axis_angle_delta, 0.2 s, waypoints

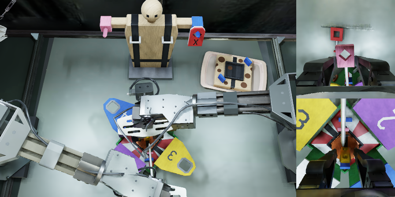R 21 31 72, 0 1 -100, -12 99 1, 31. L -143 9 90, -2 -3 -100, -4 100 -3, 36. Camera -176 27 808, 40 0 -92, 2 -100 0

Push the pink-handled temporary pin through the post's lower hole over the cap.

right position: 0.0 -0.1 -0.3; rotation: -1.00 0.00 -0.08 0.4; gripper: 3.2
left position: 0.2 0.1 -0.2; rotation: -0.61 0.54 0.57 0.2; gripper: 0.0
